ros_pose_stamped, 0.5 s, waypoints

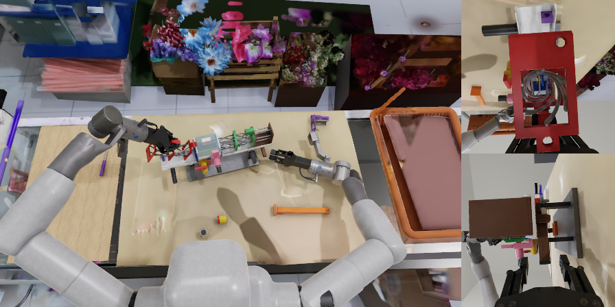R 492 -209 68, 33 95 -1, 0 -1 -100, 43. L 484 132 214, 13 -57 -81, 98 22 1, 14. Camera 41 -40 1125, 40 -1 -92, -3 -100 -1
right_pose: {position: {x: 0.4925, y: -0.2087, z: 0.0677}, orientation: {x: -0.702, y: 0.116, z: -0.118, w: 0.693}}
right_gripper: {position: 0.0432}
left_pose: {position: {x: 0.4837, y: 0.1319, z: 0.2137}, orientation: {x: 0.596, y: 0.741, z: -0.191, w: 0.243}}
left_gripper: {position: 0.0140}

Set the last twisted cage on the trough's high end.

right_pose: {position: {x: 0.4919, y: -0.2083, z: 0.0677}, orientation: {x: -0.703, y: 0.112, z: -0.119, w: 0.692}}
right_gripper: {position: 0.0437}
left_pose: {position: {x: 0.4817, y: 0.1374, z: 0.2007}, orientation: {x: 0.576, y: 0.714, z: -0.246, w: 0.312}}
left_gripper: {position: 0.0000}
